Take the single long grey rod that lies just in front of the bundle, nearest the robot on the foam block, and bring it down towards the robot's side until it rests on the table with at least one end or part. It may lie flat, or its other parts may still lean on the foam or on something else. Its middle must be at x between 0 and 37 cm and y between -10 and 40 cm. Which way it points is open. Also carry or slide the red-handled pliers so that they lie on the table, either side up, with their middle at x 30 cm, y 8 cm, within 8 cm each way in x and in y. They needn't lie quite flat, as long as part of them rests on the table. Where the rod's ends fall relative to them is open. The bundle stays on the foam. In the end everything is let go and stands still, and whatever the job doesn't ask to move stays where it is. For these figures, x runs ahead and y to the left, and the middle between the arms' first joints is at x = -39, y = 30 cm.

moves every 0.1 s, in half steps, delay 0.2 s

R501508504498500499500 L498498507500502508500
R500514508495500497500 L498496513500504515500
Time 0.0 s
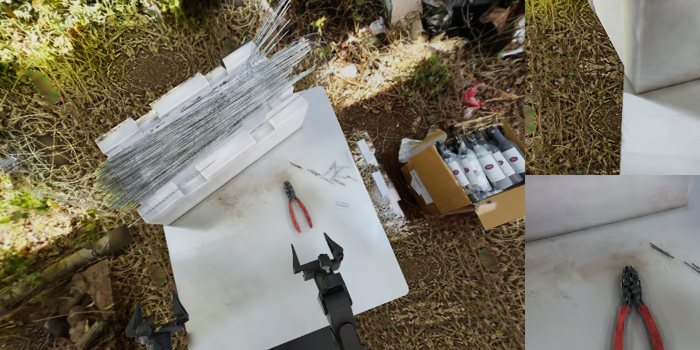C575 R531708254471535589595502531099e578722147 L422711214469537588595503532099e449721101

R504532513490498495500 L491494528497508532486
R506550521486498494500 L488492543495512547486
R511566532481498491494 L486490558495516560482
R513572538476496490494 L481492562493518569491
R518580541475498486494 L482496566492520571485
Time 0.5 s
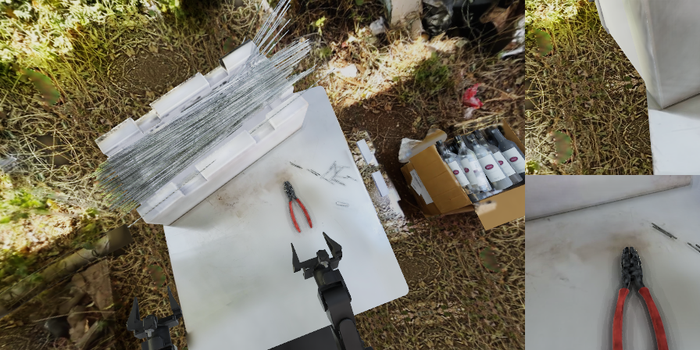C575 R531715255470543585595502532098e579722149 L419708219464529588591529528083e442720103

R523582543475500486500 L480496566492518573490
R520582540474498489500 L482498568492518573485
R520582540474498489500 L482500568490518572491
R521570536480498489500 L478500567490518572485
R515560531481498491500 L475496566490516574490
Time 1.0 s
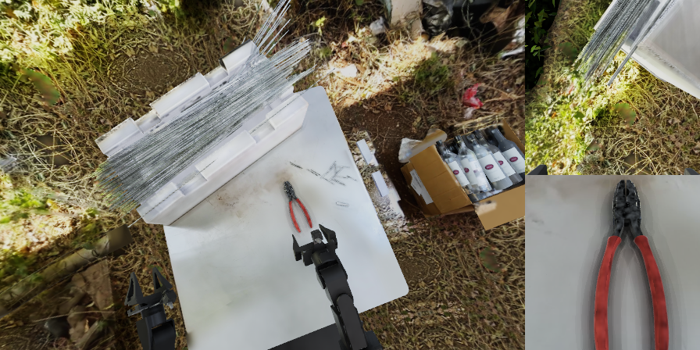C575 R534734262472562573594501535092e581720158 L414704234464509593556582514058e424713113

R510544520486500494500 L479502556491514563491
R508528519493500496500 L485506548492512550500
R503514512 L489508534492508536500
R502506508 L493506525495506524500
R500498508 L498504513498504513500
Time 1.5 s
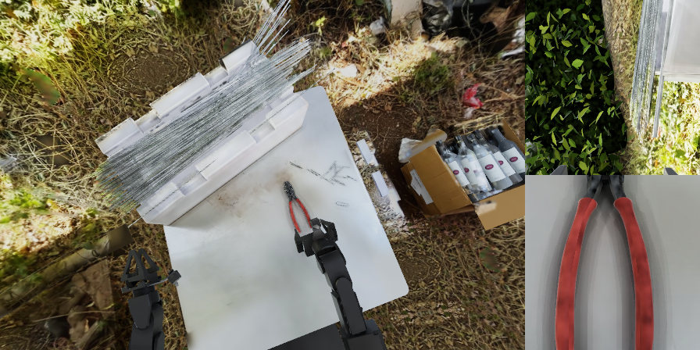C575 R537745266475572565594501535092e581719164 L409701247473496596506600505043e411704124

R498498509 L500508506
R498496509 L503506503
R498498507 L505504503
R499498504 L503504503
hold
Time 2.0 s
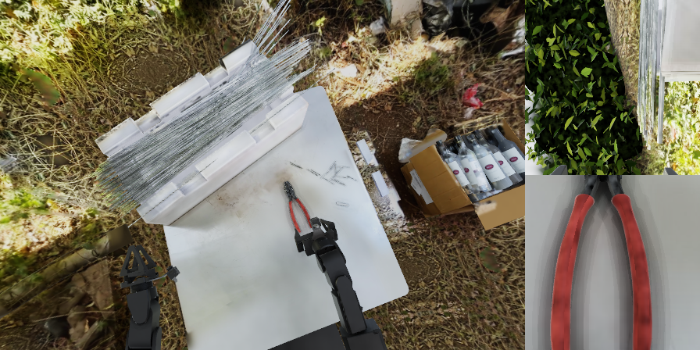C575 R537745267475572565594501535092e581719165 L408701249475495597498600504043e409702126

hold
hold
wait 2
R493504512 L494508514
R486508525 L488516531
R477516542 L479530550
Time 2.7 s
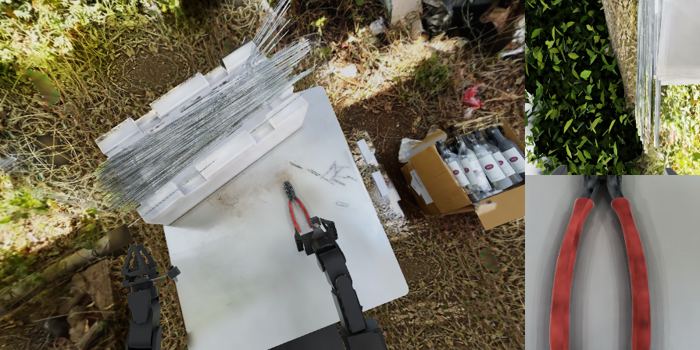C575 R537745268475572565594501535092e581718166 L408702250476496597498600504043e409701127

R470522553 L481538562
R471524542 L487540554
R469532536 L486532550495498497489
R466542535 L487524550498500499489
R467548529494498500500 L495512545499500498492
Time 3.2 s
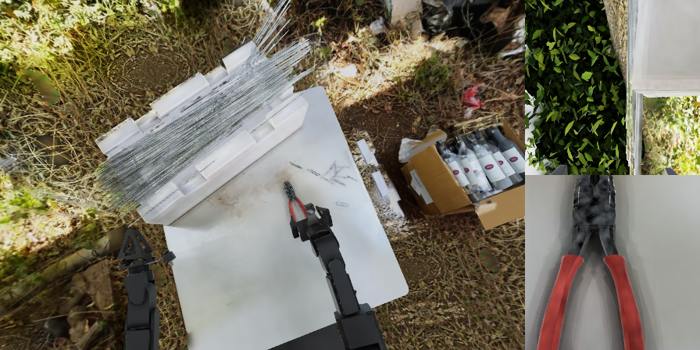C575 R534747279476571566594499535092e578716176 L402707261476495597497600504040e411700137

R473546522 L501510533
R480538510 L506510515498500499487
R482534501 L508510506499500498487
R482518497 L512502505502500499475
R482508495 L512504505499500498483
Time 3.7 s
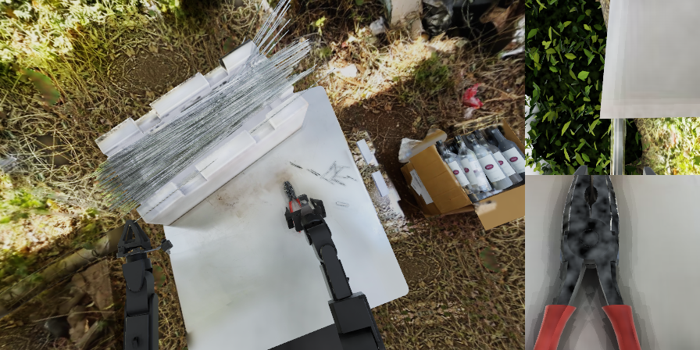C575 R531755287477572565594499535092e574713184 L399708268476496597497600503021e413697145

R483506492 L514502504499502498495
R483506492 L514500504
R488506493 L511500503
R494506493 L509500502
R499504496498500501460 L504500501
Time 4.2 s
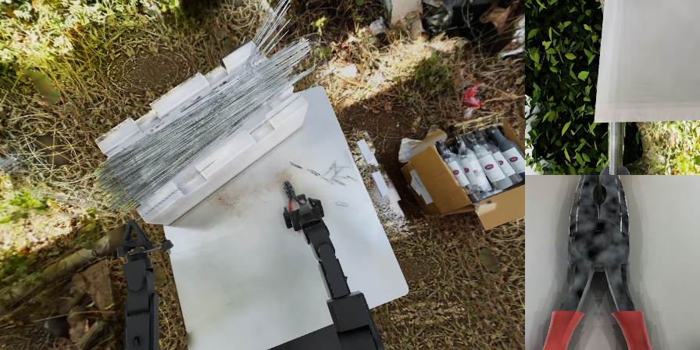C575 R529756287476572565594499535092e573713185 L400709268476496597497600503003e413697145

R499504496500500500460
R502502499500502500460
R506502500500502500460
R506500500500502500460
R506500500500502500460
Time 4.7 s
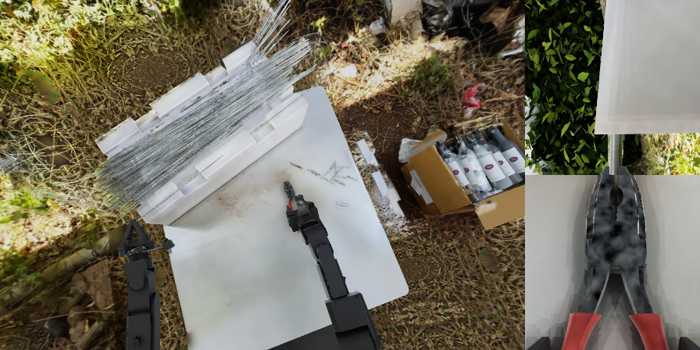C575 R527756287475572565593500536057e572713185 L400709269476496597497600504003e413698146

R504500501500502500460
R504500501
R504500501
R502488499
R502480499
R500474500
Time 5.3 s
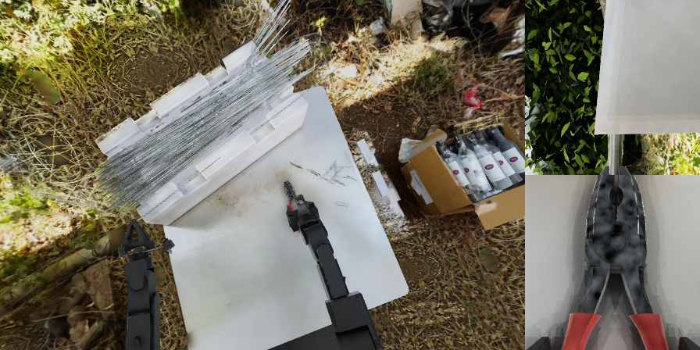C575 R528756287476572565594500535057e572713185 L400709269476496597497600504003e413698146

R499474504
R498470509
R496464509505500503490
R496460509507500502490
R495456512507500504490
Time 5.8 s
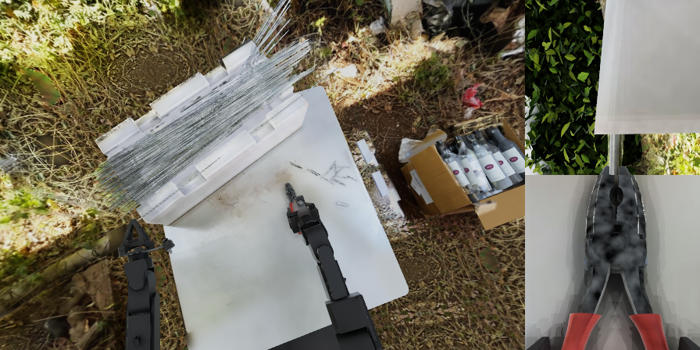C575 R528756285477575562594500535057e572714184 L400709269476496597497600504003e413698146

R498456513507500504490
R496460516507500504490
R498466513507500504490
R500470513507500504490
R500470515507500504490
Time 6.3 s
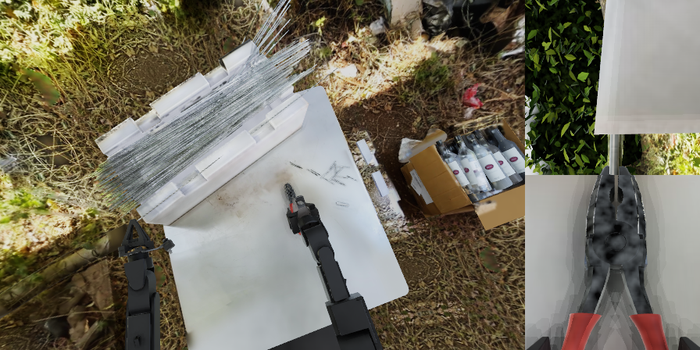C575 R528753284477575562593500536057e572714183 L400709269476496597497600504003e413698146

R500472515507500502490
R500472515507500502490
R500476513
R501482510
R502488508
